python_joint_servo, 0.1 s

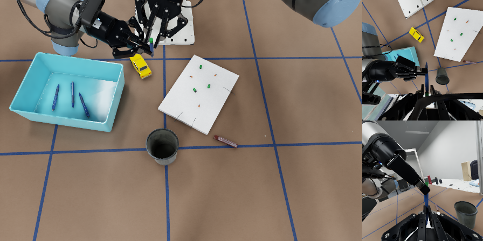R joints 22 -72 99 3 83 31, 387 -49 274, 41 89 -20, 84 -46 -28, 9. L joints -26 -139 -117 -85 -94 124, 407 -36 330, 36 -36 -86, 41 89 -20, 24. Camera 847 -9 802, -41 7 -91, 6 100 5
right.servo_j([0.376, -1.253, 1.724, 0.044, 1.449, 0.544])
right.gripper.move(0.009)
left.servo_j([-0.458, -2.421, -2.041, -1.485, -1.633, 2.165])
left.gripper.move(0.024)

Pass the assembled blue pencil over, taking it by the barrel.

right.gripper.move(0.000)
left.servo_j([-0.405, -2.375, -2.064, -1.557, -1.506, 2.152])
